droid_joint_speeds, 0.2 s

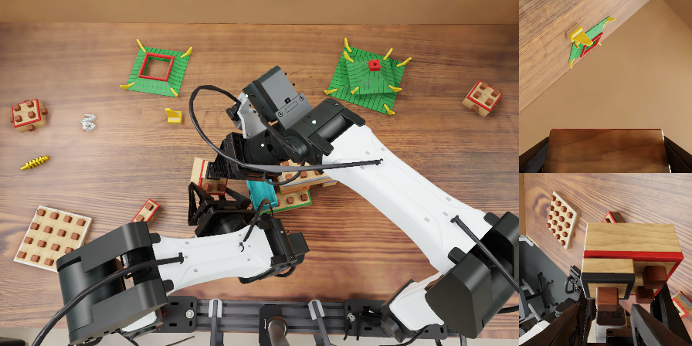R joints 43 95 83 -49 -34 37, 233 87 220, -8 69 -72, 21 -69 -69, 30. L joints -69 96 51 -77 -72 103, 221 123 157, 83 50 -26, -20 70 69, 63. Camera -7 14 837, 36 2 -93, 2 -100 -1

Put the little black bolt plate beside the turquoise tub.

[0.04, 0.01, -0.02, 0.06, 0.09, 0.12, 0.67, 0.00, -0.03, -0.01, 0.04, -0.01, 0.03, 0.76]
